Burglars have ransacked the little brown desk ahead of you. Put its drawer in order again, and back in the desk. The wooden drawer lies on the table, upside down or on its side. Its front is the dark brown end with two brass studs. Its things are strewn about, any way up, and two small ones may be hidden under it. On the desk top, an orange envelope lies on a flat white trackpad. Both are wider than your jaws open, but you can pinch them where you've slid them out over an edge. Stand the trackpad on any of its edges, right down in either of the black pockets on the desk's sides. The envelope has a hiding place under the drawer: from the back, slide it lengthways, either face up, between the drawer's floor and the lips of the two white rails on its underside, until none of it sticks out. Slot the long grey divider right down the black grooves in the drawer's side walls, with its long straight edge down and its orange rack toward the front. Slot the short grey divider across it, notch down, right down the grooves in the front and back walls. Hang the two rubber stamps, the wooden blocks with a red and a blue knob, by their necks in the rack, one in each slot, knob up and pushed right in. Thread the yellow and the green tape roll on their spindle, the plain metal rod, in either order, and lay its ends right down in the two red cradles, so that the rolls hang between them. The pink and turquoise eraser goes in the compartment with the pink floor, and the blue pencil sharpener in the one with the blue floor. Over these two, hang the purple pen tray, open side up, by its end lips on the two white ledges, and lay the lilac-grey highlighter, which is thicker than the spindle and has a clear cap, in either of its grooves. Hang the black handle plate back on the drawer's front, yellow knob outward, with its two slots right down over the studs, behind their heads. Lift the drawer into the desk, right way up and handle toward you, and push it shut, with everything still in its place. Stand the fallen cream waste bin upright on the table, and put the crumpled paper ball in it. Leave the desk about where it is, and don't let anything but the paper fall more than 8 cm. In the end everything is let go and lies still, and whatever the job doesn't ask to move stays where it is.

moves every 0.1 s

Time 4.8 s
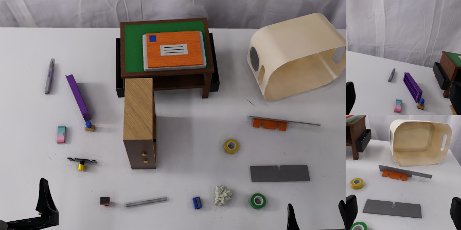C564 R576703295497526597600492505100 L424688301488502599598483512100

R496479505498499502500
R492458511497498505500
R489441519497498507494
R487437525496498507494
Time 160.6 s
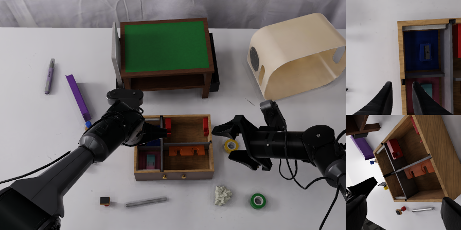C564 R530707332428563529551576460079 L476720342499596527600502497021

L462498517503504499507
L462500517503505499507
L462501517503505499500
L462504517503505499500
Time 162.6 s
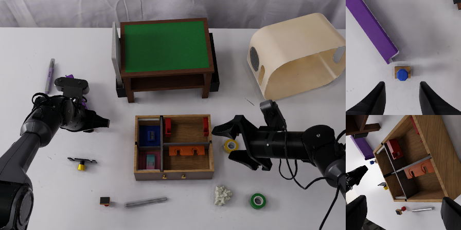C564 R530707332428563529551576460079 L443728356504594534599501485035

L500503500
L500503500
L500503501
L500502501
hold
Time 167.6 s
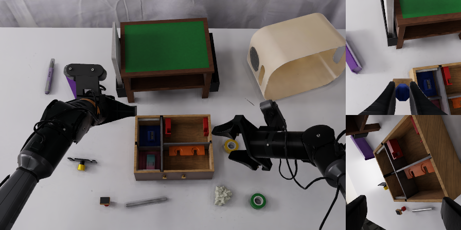C564 R530707332428563529551576460079 L467690348515580558599489489015

L533474484503498492490
L533488484500498494490
L534500483497498496490
L534508483495497497490
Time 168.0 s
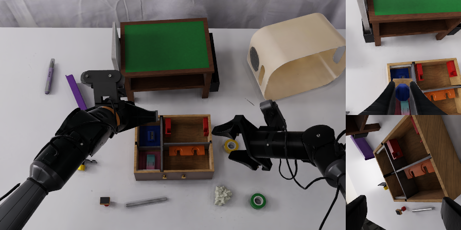C564 R530707332428563529551576460079 L479686342519579559598483491015

L531518485493497500490
L528528488491497502490
L526533489490497503490
L516523493493498503490
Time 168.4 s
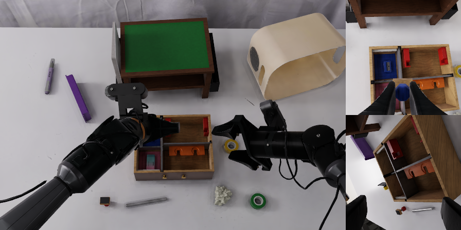C564 R530707332428563529551576460079 L489695338517584552598483495015

L514524494494498504490
L516528494494498505490
L520535492492497505490
L513526494494498504490
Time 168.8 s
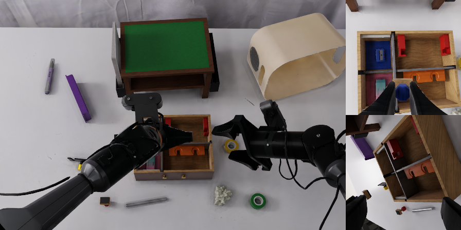C564 R530707332428563529551576460079 L494704335513588546599487498015

L512527494495498505490
L513530494495498506490
L515535494494498507490
L511527495495498506490
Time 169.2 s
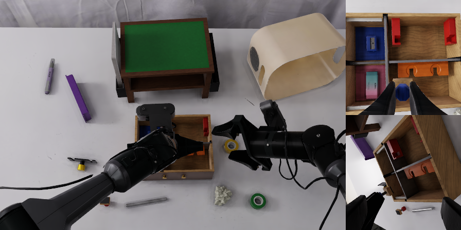C564 R530707332428563529551576460079 L499713333508591542600492500015

L509523496496498505490
L507519497497498504490
L507519497498498504490
L505517497498498504490
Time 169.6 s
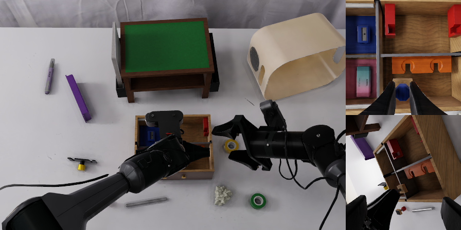C564 R530707332428563529551576460079 L502719331504592539600495501015

L504514498498499504490
L503511499498499503490
L502510499498499503490
L502510499499499503490
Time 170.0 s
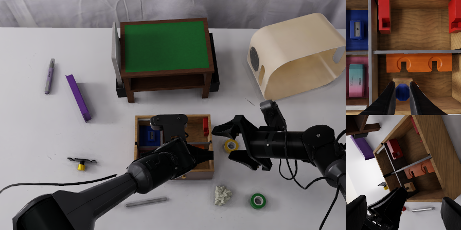C564 R530707332428563529551576460079 L504723331502593538600497502015

L502510499499499503490
L502509499499499503490
L500506500499499503490
L499504500
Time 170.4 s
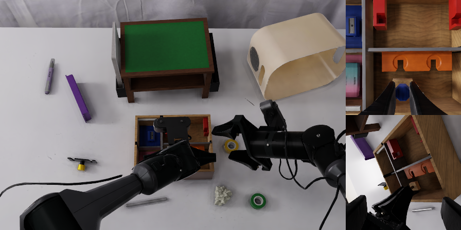C564 R530707332428563529551576460079 L505725330501593537600498502015

L498503500
L498502500
L498502501
L498502501
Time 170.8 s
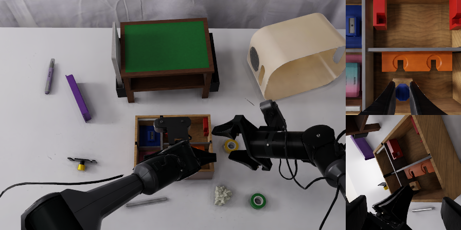C564 R530707332428563529551576460079 L505725330500593537600499503015

L498502500
hold
hold
hold
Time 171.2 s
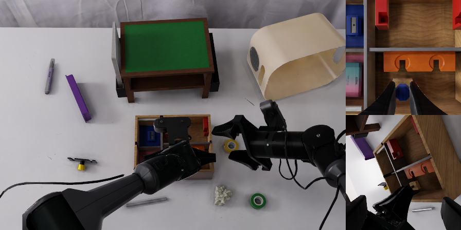C564 R530707332428563529551576460079 L505726330499593537600500503015

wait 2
L500503500
L501507501
L501510500
L500511500
L500511501
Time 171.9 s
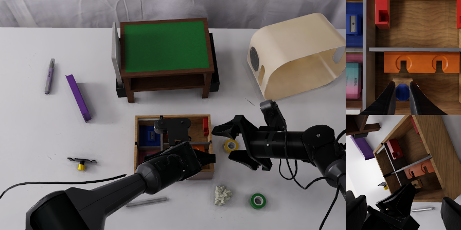C564 R530707332428563529551576460079 L505728330498593537600501503015

L499511502
L498508505
L498505508
L498503510
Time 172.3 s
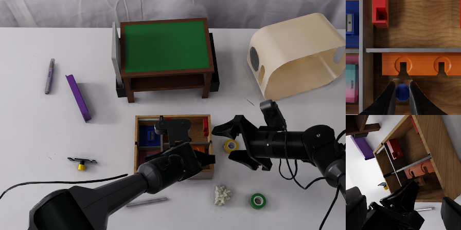C564 R530707332428563529551576460079 L505730331498593537600501503015

L499501512
L500499513
L500499512
L500500509
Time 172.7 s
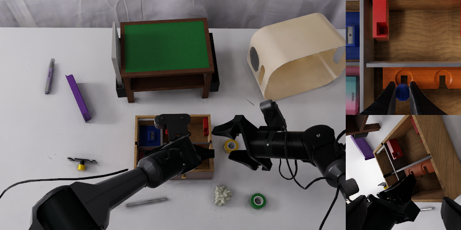C564 R530707332428563529551576460079 L504730335498593537600501503015

L500500507
L500500508
L500500507
L499503505
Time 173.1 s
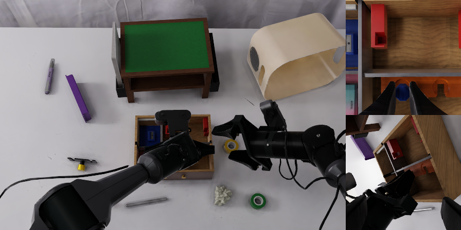C564 R530707332428563529551576460079 L505730337498593538600501502015

L499505504
L500505503
L500502502
hold
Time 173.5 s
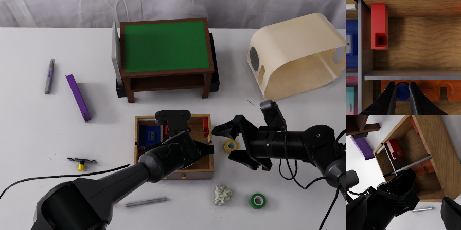C564 R530707332428563529551576460079 L504731338497593537600502503015

hold
hold
hold
hold
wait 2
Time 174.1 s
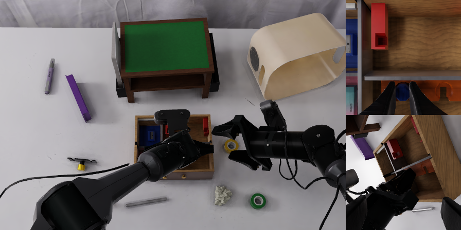C564 R530707332428563529551576460079 L504731338498593536600501503015

hold
L501500501500500499514
L501500501500500500511
L500500501500500500508
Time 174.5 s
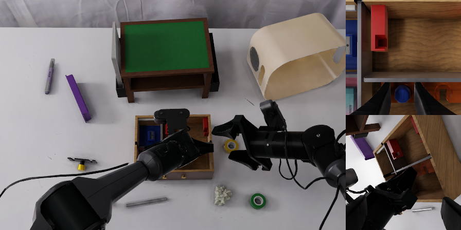C564 R530707332428563529551576460079 L504731338499593537600500503025

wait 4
L500491495
L501482490
L492471482501500500500
L484462476
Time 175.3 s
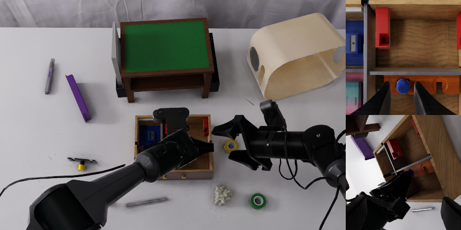C564 R530707332428563529551576460079 L504726336500593538600499503025

L475467473502500500506
L468476472502500502506
L465483471502500502500
L475489480
